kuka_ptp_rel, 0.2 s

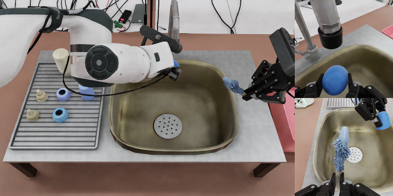R joints 11 -23 7 -143 47 121 -99, 389 -263 320, -1 60 -80, 100 3 1, 12. L joints -34 23 -13 -106 63 172 -64, 528 -57 277, 58 -47 -67, -62 -79 2, 48. Camera -1 7 873, 56 1 -83, 2 -100 0

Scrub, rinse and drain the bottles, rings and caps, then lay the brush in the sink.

R: PTP_REL {A1 0.20, A2 -0.03, A3 -0.17, A4 -0.05, A5 -0.19, A6 0.02, A7 0.24}
R: GRIP(0.0)
L: PTP_REL {A1 -0.25, A2 0.18, A3 0.37, A4 0.20, A5 0.41, A6 0.19, A7 -0.04}
L: GRIP(8.3)
